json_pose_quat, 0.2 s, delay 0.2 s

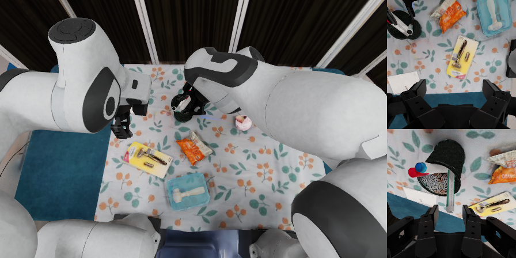R 456 120 165, -6 61 -79, -91 -36 -21, 38. L 325 248 302, -3 -1 -100, -100 -3 3, 85. Camera 98 36 890, 35 5 -94, 11 -99 -2
{"right": {"position": [0.456, 0.120, 0.165], "rotation": [0.256, -0.800, 0.504, 0.201], "gripper": 0.038}, "left": {"position": [0.325, 0.248, 0.302], "rotation": [0.014, 0.716, -0.698, -0.010], "gripper": 0.085}}

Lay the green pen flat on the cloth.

{"right": {"position": [0.456, 0.134, 0.149], "rotation": [0.258, -0.799, 0.504, 0.205]}}
